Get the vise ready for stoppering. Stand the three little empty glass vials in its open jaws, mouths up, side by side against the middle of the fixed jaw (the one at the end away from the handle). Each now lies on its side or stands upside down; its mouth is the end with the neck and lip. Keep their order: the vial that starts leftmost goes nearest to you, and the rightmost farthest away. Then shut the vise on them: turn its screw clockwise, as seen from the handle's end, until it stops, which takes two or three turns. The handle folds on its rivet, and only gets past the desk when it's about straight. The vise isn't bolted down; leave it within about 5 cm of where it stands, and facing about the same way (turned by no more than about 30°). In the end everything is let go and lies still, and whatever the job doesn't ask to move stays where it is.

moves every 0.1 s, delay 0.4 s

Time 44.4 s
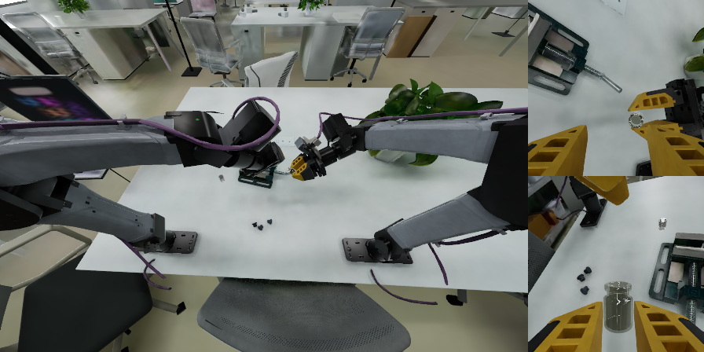C557 R519604318413542476485523596020 L503589318548572550579440512044

R500485501504500505500 L520489506503494488500
R500485501503500505500 L521490505503496489500
R500485501503500505500 L518486504504497489500
R500485501504500505500 L516486504504498490500
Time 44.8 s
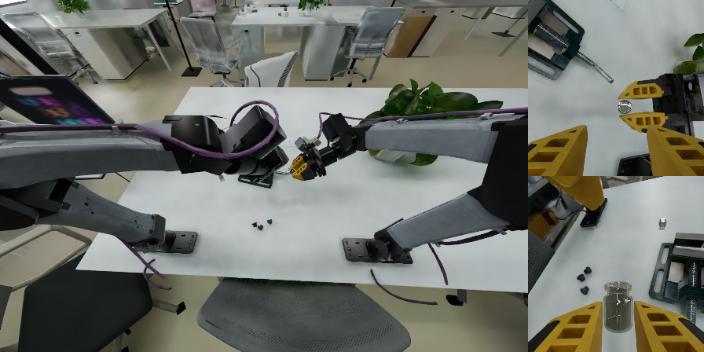C557 R519604318413542476485523596020 L506589315549571551573435520044

R500485501504500505500 L514488504504498492500
R500485501503500505500 L514491504504498493500
R500485501503500505500 L513493504504498494500
R500485501504500505500 L513491504504498493500
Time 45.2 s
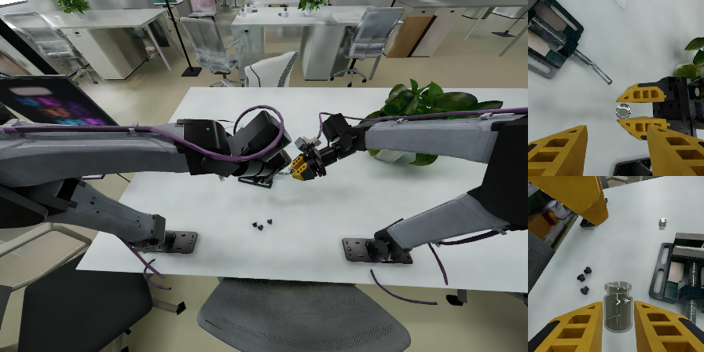C557 R519604318413542476485523596020 L508591316549571551572434522044

R500485501504500505500 L512487504505498492500
R500485501503500505500 L512485504505499491500
R500485501503500505500 L511485504505499492500
R500485501504500505500 L510486503504499492500
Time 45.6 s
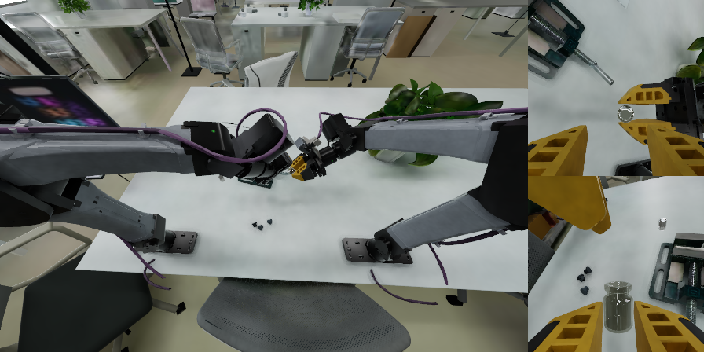C557 R519604318413542476485523596020 L509593316547572551573436523044

R500485501504500505500 L509486503504499493500
R500485501504500505500 L509486503504499493500
R500485501504500505500 L509486503504499493500
R500485501503500505500 L509486503504499493500
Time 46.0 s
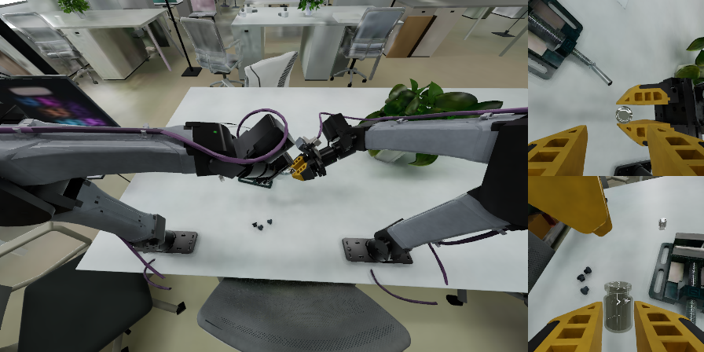C557 R519604318413542476485523596020 L509593316548571551572435523044

R500486501503500505500 L509486503504499493500
R500488501503500504500 L509487503504499493500
R500491502502501504500 L507489501503499494500
R500492502502501503500 L505492500502499496500
R501492501502501503500 L502494500501499497500
R501493501502500503500 L502495500
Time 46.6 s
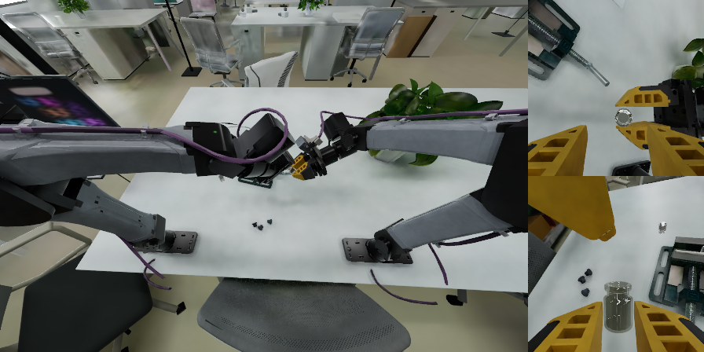C557 R519603318412541476484522596020 L511591317550569553571433522044

R501493501 L502495500
R501494501 L502495500
R501494501 L502495500
R501494500 L502495500
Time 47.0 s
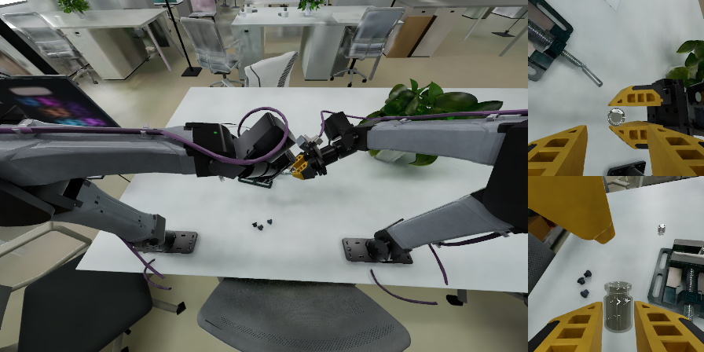C557 R519602318411540477484521597020 L511591317550568554569431521044

R501494500 L502496500
R501494501 L501496499
R501494501 L500497499
R501494500 L500497499
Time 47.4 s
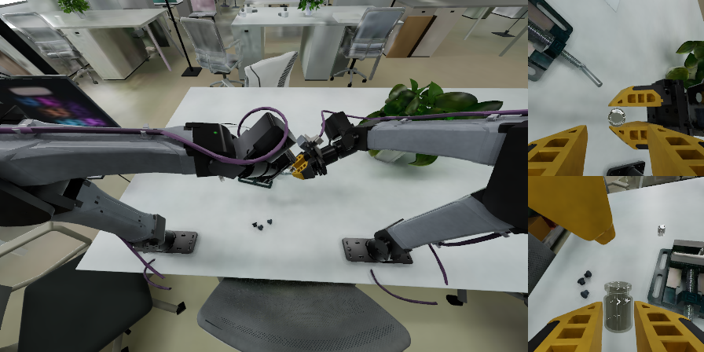C557 R519602318411540477484521596020 L512590317551567554569431521044

R501494501 L500498500
R501494500 L500498500
R501494500 L500498500
R501494501 L499498500
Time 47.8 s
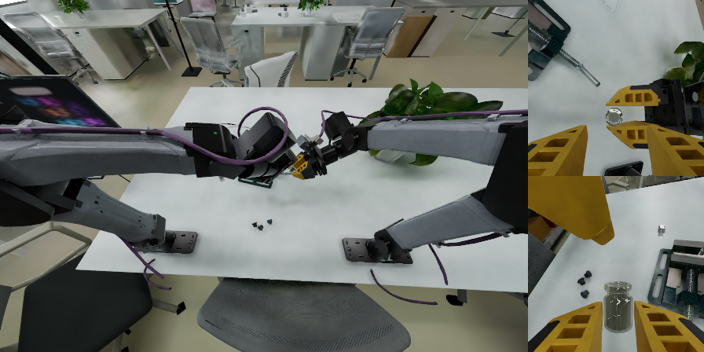C557 R519602318411540477484521596020 L512590317551566554568430521044

R501494500 L499498500
R501494500 L499498500
R501494500 L499498500
R501494501 L499498500
R500491501503500503500 L500500500
R500487501504500504500 L501502501
R500488501504500503500 L504505503500501500495
R500490501504500503500 L506509504500501500495
R500493501502500502500 L509514506500501501495
R500495501 L510519507
R500495501 L508520506499501503500
R500495501 L508518505499501503500
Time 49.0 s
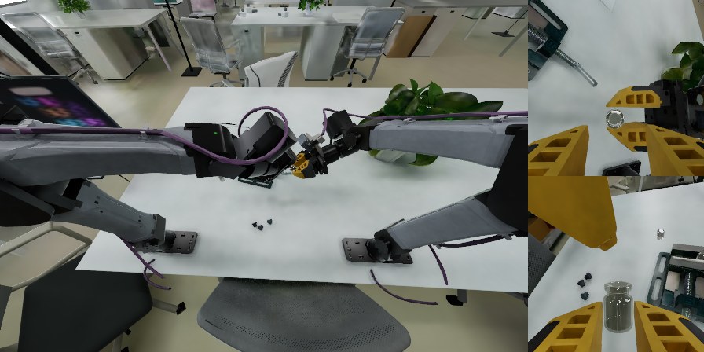C557 R519600318411539478484519597020 L513589317553565555567428521039

R500495501 L507516504499502502500
R500495501 L507516505
R500495502 L507515505
R500496502 L505515504499502503500
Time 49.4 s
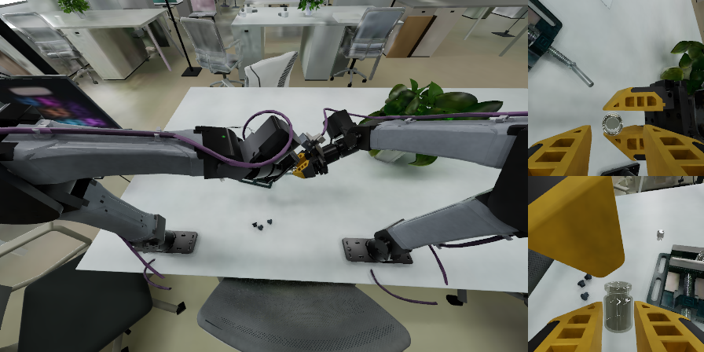C557 R519600318411539477484519597020 L516592318553565555566428521037

R500501501500501500500 L504514503499501503500
R500504501499500499500 L503511501
R500506501 L502509500
R500506500 L502508501
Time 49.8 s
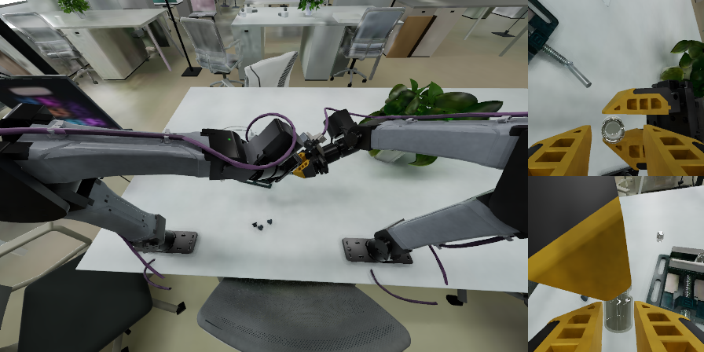C557 R519599318410538478484518597020 L517594319553565555566428521037

R500506500 L501508502
R500506500 L501508502
R500506500 L501508502
R500506500 L501508502
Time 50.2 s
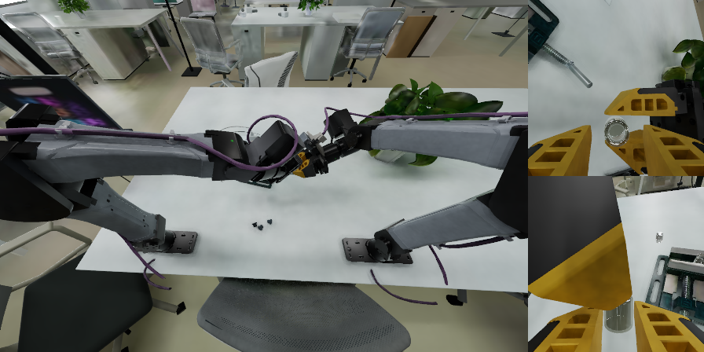C557 R519599318410538478484518597020 L518594319553565555567428521037

R500506500 L501508503
R500505500 L501508503
R500505500 L501508503
R500505500 L501508502
R500505500 L501508502
R500505500 L502507501
R500505500 L502505501
R500505500 L501505501
R500503500 L501505501
L501504501
L501504501
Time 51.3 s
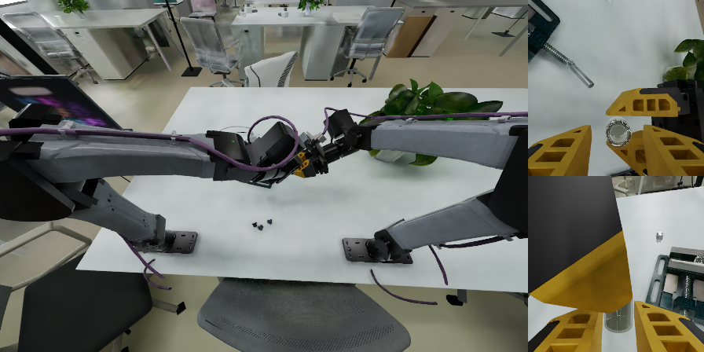C557 R519600318410538478484518597020 L518595319552565555567429521037

L501505501
L501505501
L501504500
L502505500
L501504501
L501505501
L501505501500501501495
L501505501500501501495
L501505501500501501492
L500505501500501502492
L500506501500501502492
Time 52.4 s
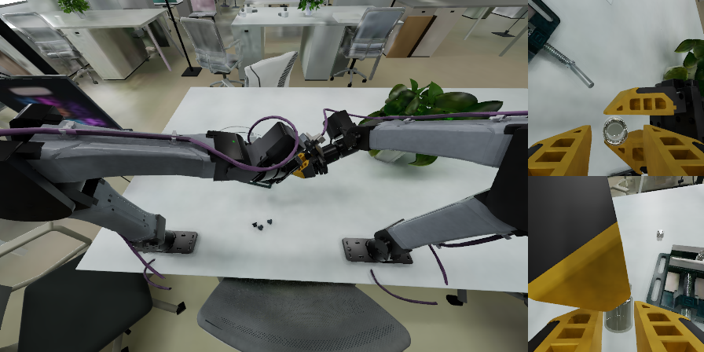C557 R519600318410538477484519597020 L518595319552565555567429521035

L500506501500501502492
L500505501500501502492
L501504501500501501492
L502503502500501501492
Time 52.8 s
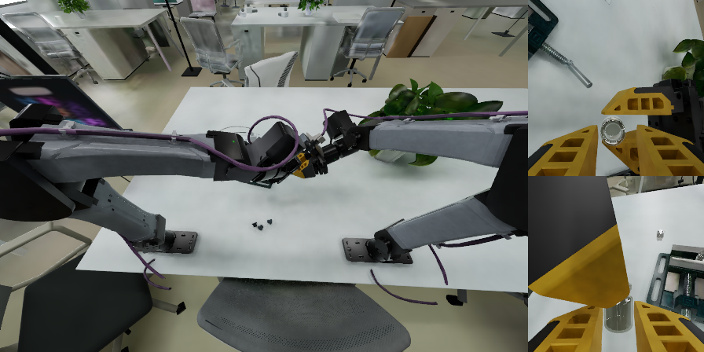C557 R519600318410538477484519597020 L518595319552565555567429521025

L502503502500501501495
L502503501500501500495
R500500500500501499530 L502503501500501500506
R500500500500501499530 L502503501
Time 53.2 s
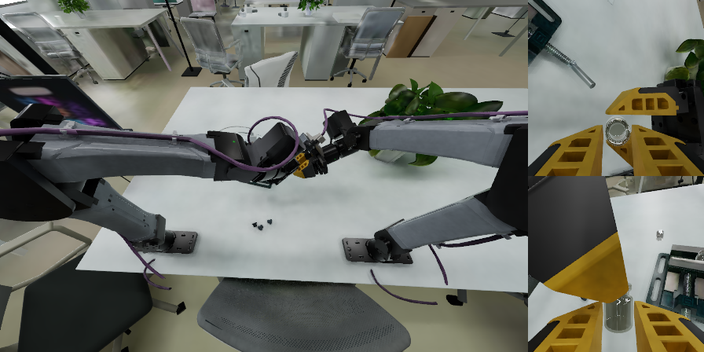C557 R519600318410538477484519597020 L518596319552566555568429521018

R501500500500501500518 L501504501
L501504501
L500505500
L500505500
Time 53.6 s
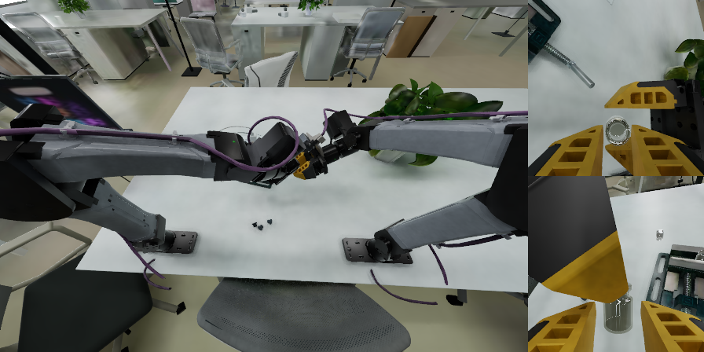C557 R519600318410539478484519597049 L518595319552565555567429521018

R503497501 L495501499
R506493504501499501500 L490498498499502503500
R515492504501500501500 L488498498499502503500
R522491505500501502500 L486498497499502504500
R521492502497503504500 L481499498499503505500
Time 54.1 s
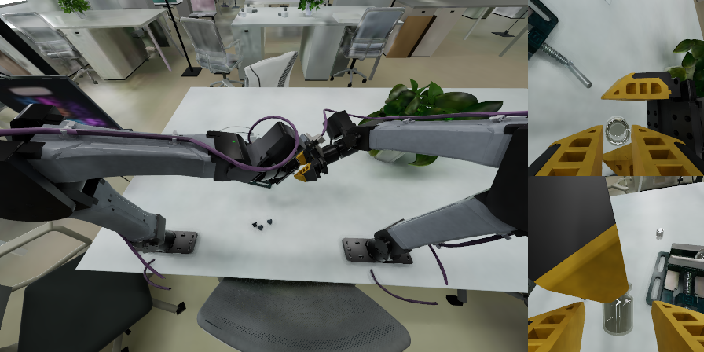C557 R519601318411539478484520597049 L518595319553565555566428521018

R516491499494505505500 L476499499499503507500
R505490496491507507500 L473502500499504508500
R499489494489509508500 L471505501499504510500
R494485498490511509500 L470510502499506512500
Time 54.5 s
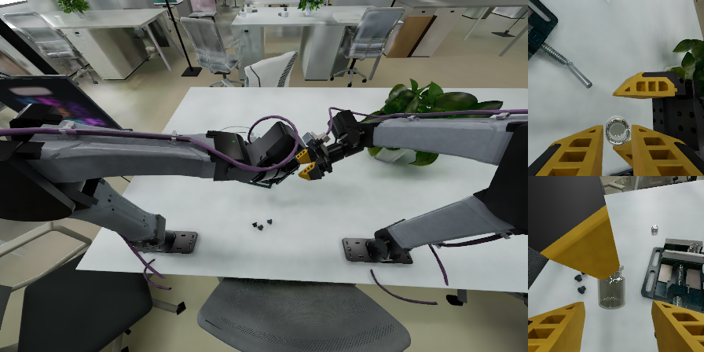C557 R525601321410540481488519597049 L518594319553565555567428520018

R491480504493512509500 L470511504499507514500
R491479509493513509500 L470512505500508515500
R491480510493514509500 L470512505500509516500
R491479510493515510500 L469513505500510517500
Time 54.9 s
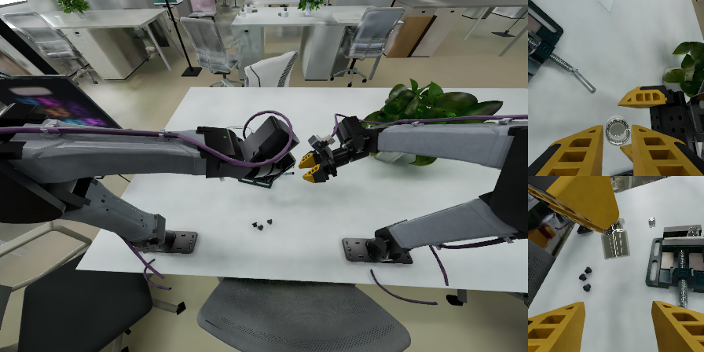C557 R527603319408537485497531595049 L514593321551566555569430518018

R491478511493516510500 L469514505500510517500
R491476513492518510500 L468514505500511517500
R491474514492519511500 L469514504500511517500
R492473514492520512500 L469514504500511518500
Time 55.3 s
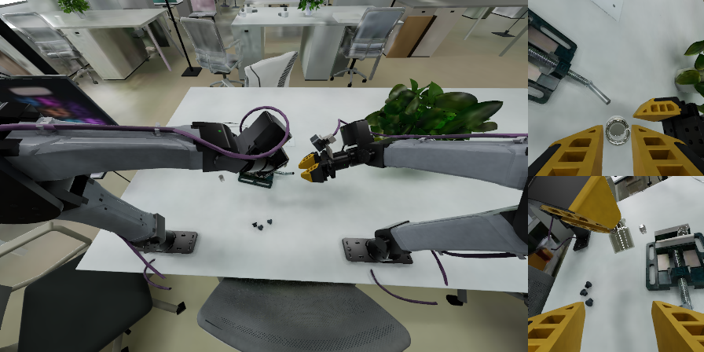C557 R526602319405530495508542590049 L508595325547569555577438513018

R493472514492521512500 L469514504500511518500
R493470514491522513500 L469516504500511518500
R494468514491523513500 L469517504500511518500
R495469514491523514500 L469518504499511518500
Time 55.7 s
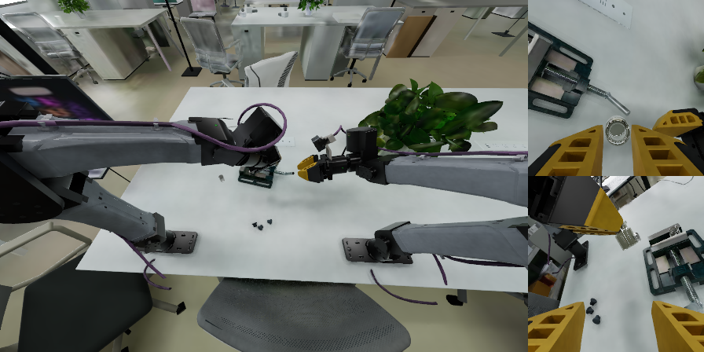C557 R524601320403525506519555581049 L503597329541573554585448506018

R497469515491523514500 L469518504499511518500
R498472514490523514496 L468518505499510519500
R499473514489524514500 L468520506500510520500
R500475513488524514500 L467521506500509521500
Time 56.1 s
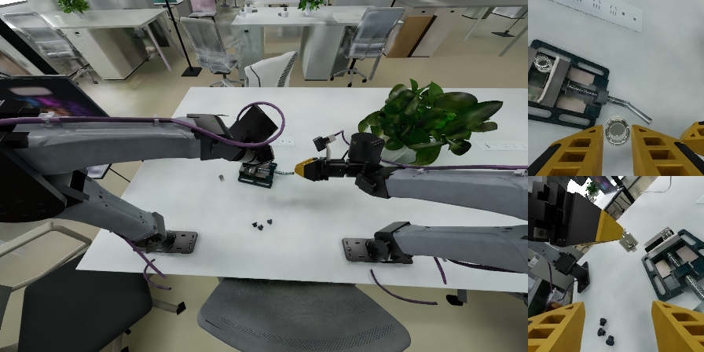C557 R522599321404520520529568567049 L497600333535576554591459498018

R501476513488524513500 L467523507499509521500
R500471515489524514500 L467522508500509521500
R500466516489525516500 L468522509500508520500
R501469516488525516500 L470523509501508520500
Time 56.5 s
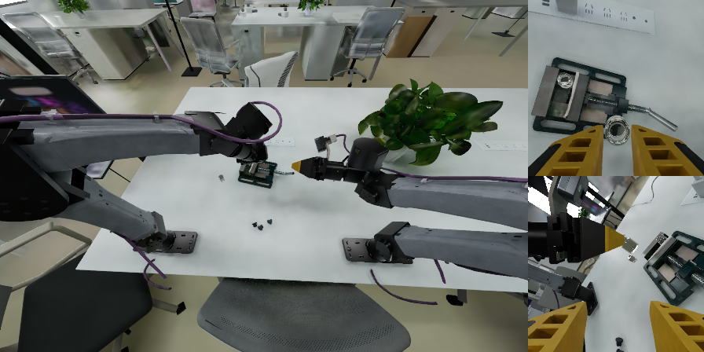C557 R520597322408518534534580550046 L492602337530578554595471489018

R502470516487525515500 L473523509501508518500
R503470516487525515500 L475524507500507517500
R502469515487525515500 L477524507499507515500
R502471515487525515500 L481524506499506512500
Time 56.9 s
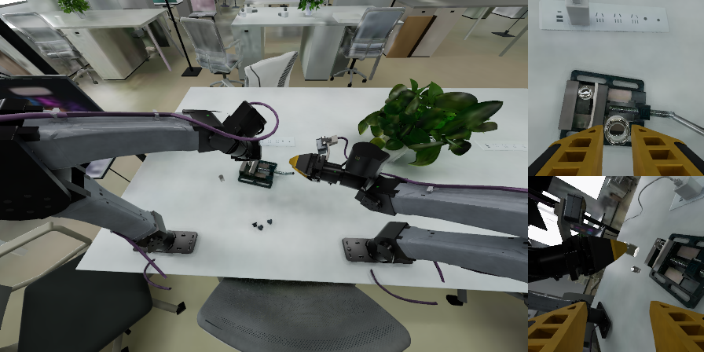C557 R518594322414516548534589531046 L486604341524580555597483482018

R503475514486525514500 L484525505499505510500
R504477514485526513500 L488526502499503508500
R504478514485526513500 L491527501499502507500
R504479513485526513500 L492522501500501505500
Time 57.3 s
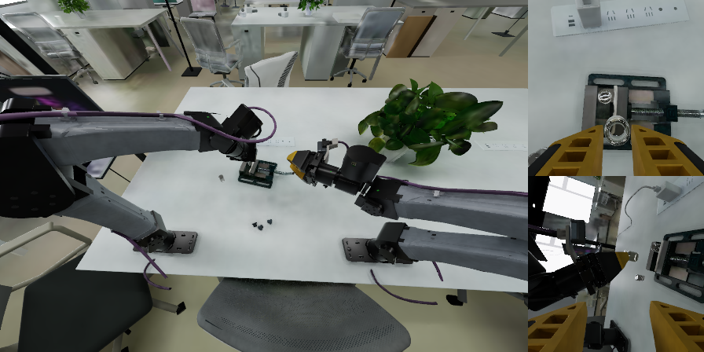C557 R517593323422520560531595509046 L481608343518582555597495475018

R504481512485526513500 L494517502500501503500
R505488510487522510500 L496511504501500502500
R506494508489518507500 L498508505501500501500
R507497507493512504500 L497508504
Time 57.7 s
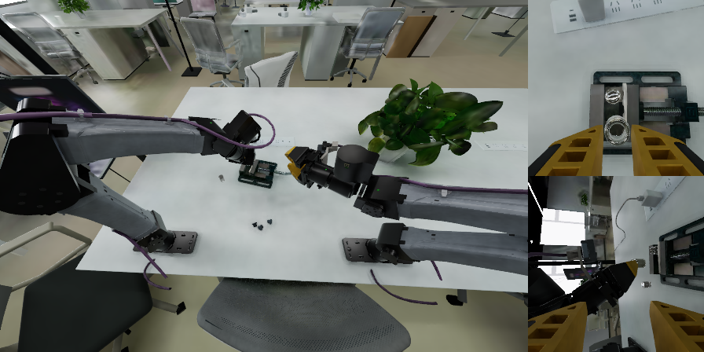C557 R515590324433525570523596488046 L480613344516583554596499473018

R505497505496508503500 L496508503500500502500
R503494504499505502500 L496508502
R502493504500503502500 L496507502
R502494503500502501500 L495507501499500502500
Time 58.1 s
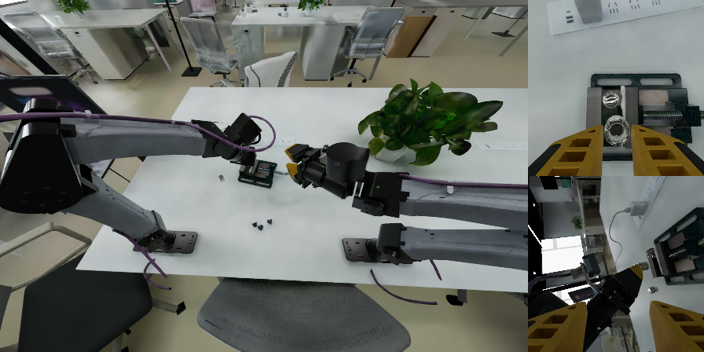C557 R516592325442533575517594471046 L481614345518581556596497472018

R501493504 L495506501
R500492503501502502500 L495506501
R499490503502502503500 L495506501
R499490503502502503500 L494506500
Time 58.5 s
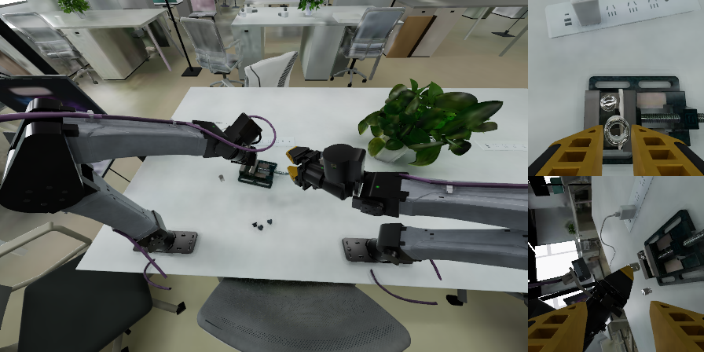C557 R517594325444536574518593468046 L482614345519581556596497472018

R499490504502502503500 L494506500
R499490504502502503500 L494506500
R499489504502502503500 L494506500
R499489504502502504500 L494506500
R499489504502502504500 L495506500
R499489504502502504500 L495506500
R499489503502502503500 L496506499
R499489503502502503500 L497506498
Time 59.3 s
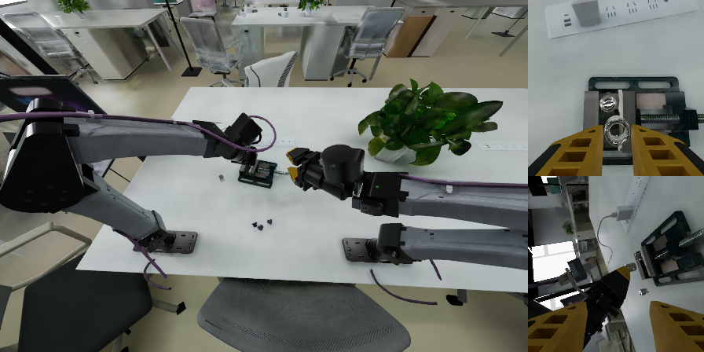C557 R517595325444537574519593467046 L482614345519581556596497472018

R499489503502502503500 L497506498
R500489504502502503500 L497506498
R500489504502502503500 L497506498
R500489504502502503500 L497506498
R499489503502502503500 L497505499
R499489503502502503500 L498503499
R499489503502501503500 L498502500
R500489504502502503500 L499502499
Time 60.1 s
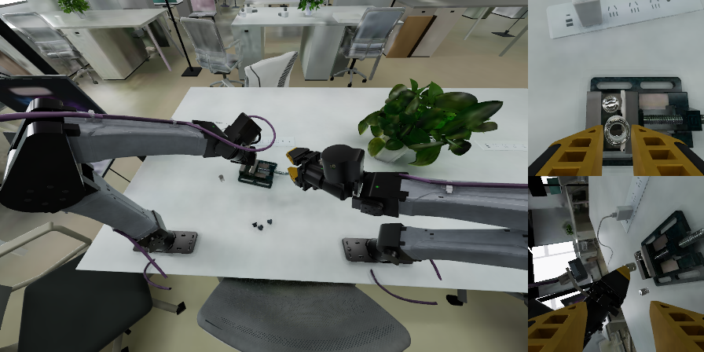C557 R517595325444537574518593467046 L481614346518581556596498472018

R500489504502502503500 L499502499
R499489503502501503500 L499502499
R499489503502501503500 L499502499
R499489503502501503500 L499502499
R499489503502501503500
R499489503502501503500
R499489503502501503500
R499490503502501502500
R499491502502501502500
R500494502
R501496502
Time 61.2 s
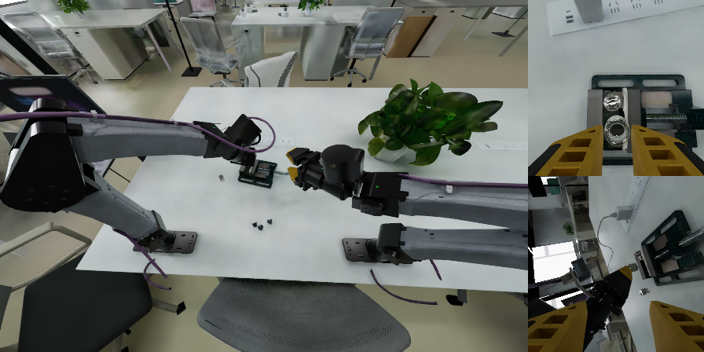C557 R517595325444537574518593467046 L481615345517581555596498472018

R501496502
R500496501 L502501501500500499500
R500496501 L505502502501501497500
R501496502 L505507502501501497500
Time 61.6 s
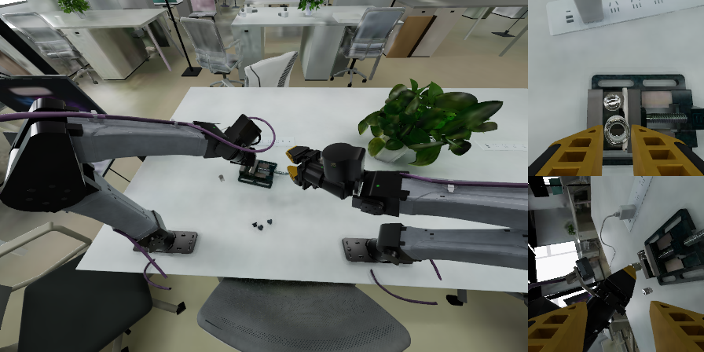C557 R516594325444536574517593467046 L481615345517581555596498472018

R501496502 L505511503501501497500
R501496502 L506513503501501497500
R500496501 L506513504501501497500
R501496501 L506512504501501496500
R501496501 L507510505501501496500
R501496501 L507505505501501496500
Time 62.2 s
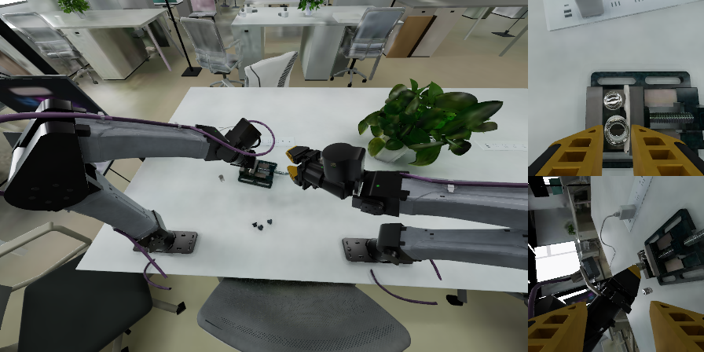C557 R516594325444536574517593467046 L480620345517582555596499472018

R501496501 L508504505501502496500
R500496501 L507504504500502496500
R501496502 L506504503500502496500
R501496502 L505504502500502497500
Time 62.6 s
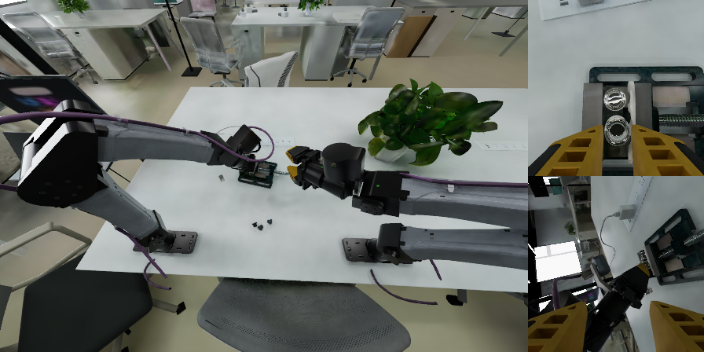C557 R516594325444536574517593467046 L480624346516582555596499473018

R501496501 L505503501500502497500
R501496501 L502502501500501499500
R501496501 L499503500499500501500
R501497501 L498503499
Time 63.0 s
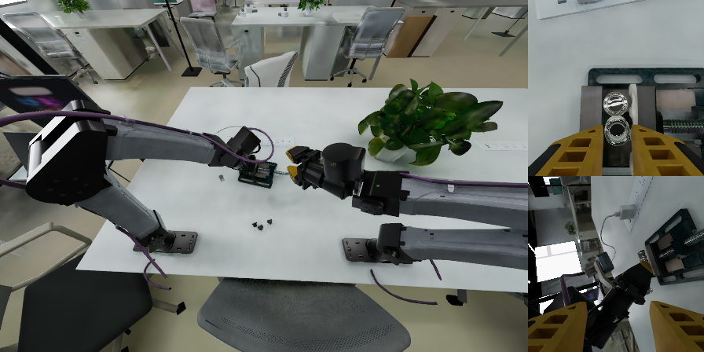C557 R516593325444536574517593467046 L480626347517581556596498473018

R501496501 L498503499
R501496501 L498503499
R501496501 L498502499
R501496501 L498502499
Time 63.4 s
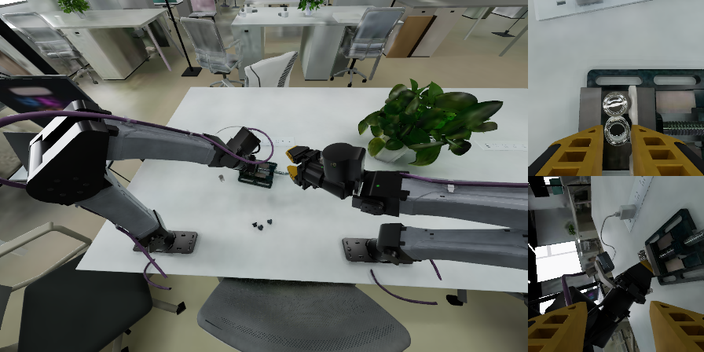C557 R517593325444536575517593467046 L480626347518581556596498472018

R501496501 L498503499
R500497501 L498503499
R500497501 L499502499
R500497501 L498502499
R500498500 L498502499
R500498500 L498503499
R500498500 L498503499
R500498500 L498502499
R500498500 L498503499
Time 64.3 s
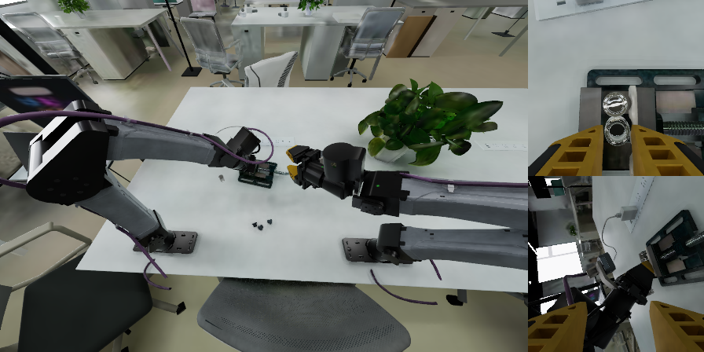C557 R517593325444535575516593468046 L480626347518581556596498472018

R500498500 L499503499
L498503499
L498502499
L498502499
L498503499
L498503499
L498502499499500501515
L498502499499500501515
L499502499499500501510
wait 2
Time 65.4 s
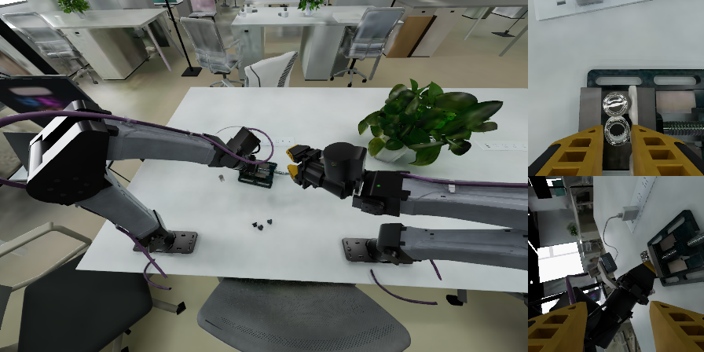C557 R517592325444535575516593468046 L480626347518581556596498472022

hold
L501489501501501499505
L504478503502500497505
L503473503502500498510
L503467503502500497508
L499463502503499498508
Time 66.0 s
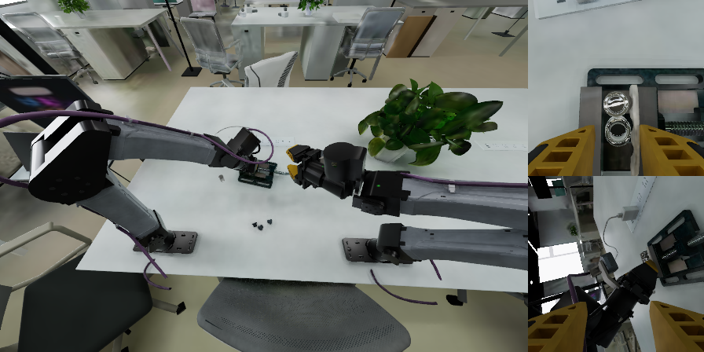C557 R517592325444535575516593468046 L480627347517581556596498473034

L494462498503497499500
L488462492505496498500
L483463487507495498500
L474469481509493496500
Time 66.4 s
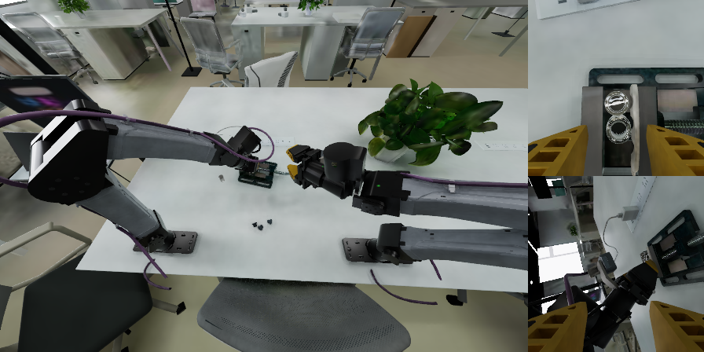C557 R517592325444535575516593468046 L480624347516582555596499472045

L464479477510490496500
L466487477509491496500
L469488479510490496500
L470487481511490495500
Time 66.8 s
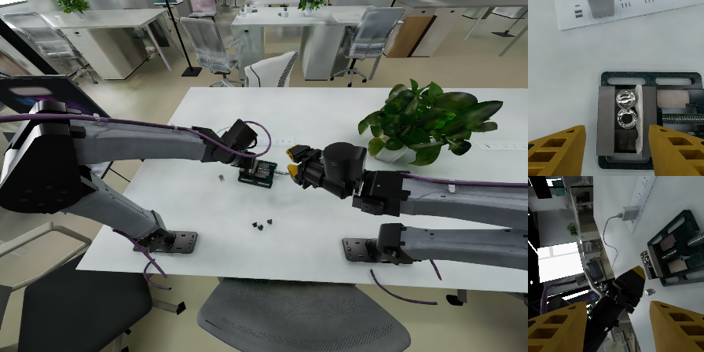C557 R517592325444535575516593468046 L475616345515579559597500476047

L470487481511490494500
L471491484510490493500
L475495487509491492500
L481499490507492493500
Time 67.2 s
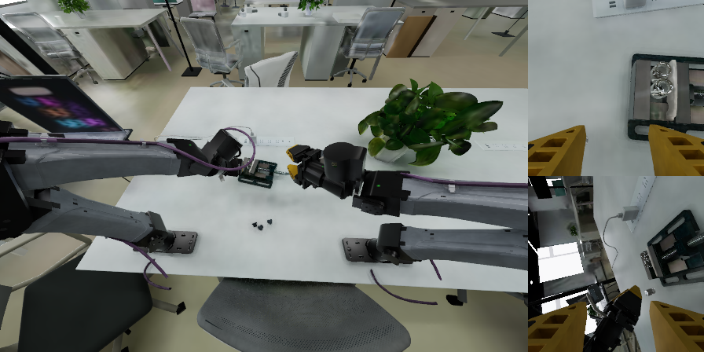C557 R517592325444535575516593468046 L462617336509576564599502483047

L491501497506495494500
L499501503506496495500
L502501506506498495500
L503501507506498496500
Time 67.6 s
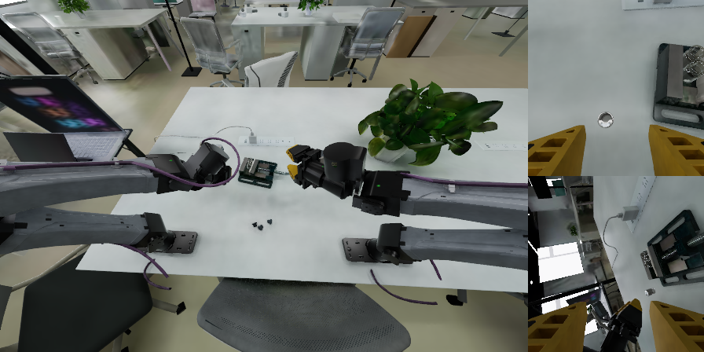C557 R517592325444535575516593468046 L451619330505573568600502491047

L503501507505498496500
L504498507505498496500
L503498507504499496500
L503499507504499497500
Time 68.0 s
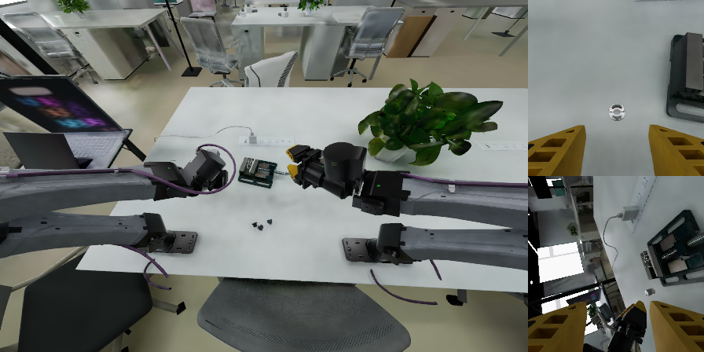C557 R517592325444535575516593468046 L450622329504572569600501492047

L502501506503499498500
L503501505503500498500
L503497505503500497500
L504495505503500497500
